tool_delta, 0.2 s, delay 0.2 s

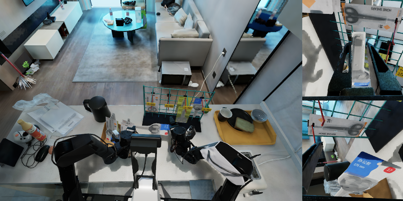R 138 769 416, -7 44 89, 33 86 -40, 101. L -88 787 408, 19 42 89, 13 -91 40, 19. Camera 1051, 1 79 62, 100 -1 0

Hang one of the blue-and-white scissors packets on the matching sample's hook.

R485494495500494520501 L478502511500503476481
